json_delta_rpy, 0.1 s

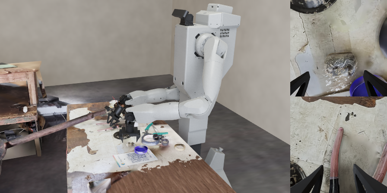R 616 -154 50, 63 8 -78, 14 -99 1, 50. L 553 142 47, -4 -20 -98, -96 29 -2, 89. Camera 1023 1692 948, -33 -88 -34, -94 35 0

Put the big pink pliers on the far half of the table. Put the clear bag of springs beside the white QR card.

{"right": {"position": {"x": 0.6, "y": -0.4, "z": -6.9}, "rotation": {"roll": -0.1, "pitch": 0.1, "yaw": -0.8}, "grip": 0.55}, "left": {"position": {"x": 0.0, "y": -0.3, "z": -6.6}}}
